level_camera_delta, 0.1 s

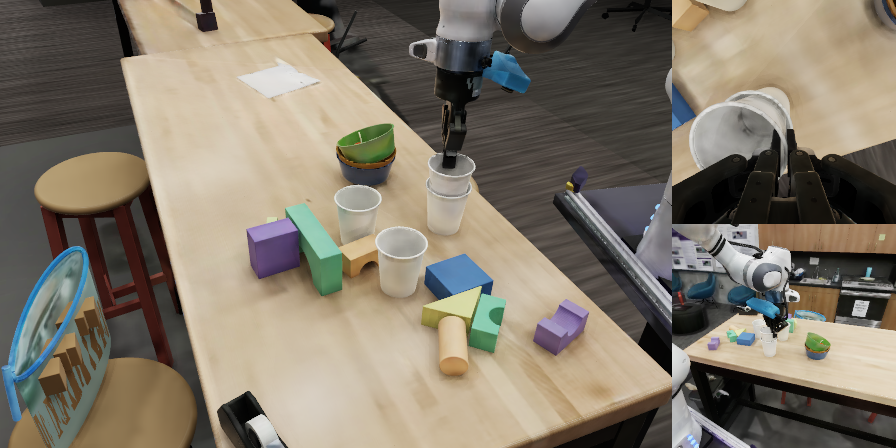R 196 533 924, -2 99 -11, 7 11 99, 7. Camera 653, 0 59 81, 100 0 0

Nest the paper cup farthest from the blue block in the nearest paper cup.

R497515499498499499493
